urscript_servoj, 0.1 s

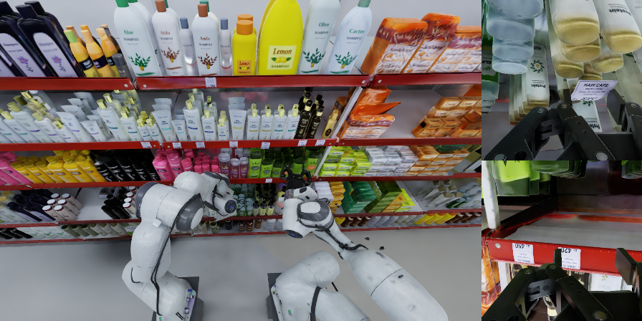R joints 25 -63 -28 -171 -141 141 120, 446 -319 581, 96 -27 0, 27 96 0, 60. L joints -32 21 6 -135 95 149 -134, 518 114 173, 59 32 -74, -36 93 11, 43. Camera -129 -18 1276, 66 -4 -75, -4 -100 1
servoj([0.4295, -1.0994, -0.4812, -2.9773, -2.4595, 2.4556, 2.0874]) # right
rq_move(83) # right
servoj([-0.5542, 0.3672, 0.1127, -2.3554, 1.6527, 2.5966, -2.3399]) # left
rq_move(130) # left

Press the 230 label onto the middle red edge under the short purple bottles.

rq_move(82) # right
servoj([-0.5724, 0.2199, 0.0994, -2.4449, 1.6086, 2.5948, -2.0103]) # left
rq_move(174) # left
